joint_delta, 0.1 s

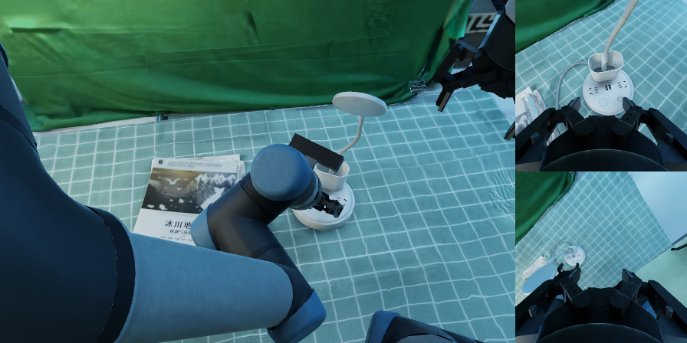R joints -205 -117 112 -85 -90 17, 329 -304 343, 1 0 -100, -66 -75 0, 85. L joints -245 -70 129 -176 -78 -22, 399 -113 67, 38 -31 -87, -64 -77 -1, 85. Camera -12 38 734, 59 -7 -81, -11 -99 0

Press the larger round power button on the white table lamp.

L499509497488497499500
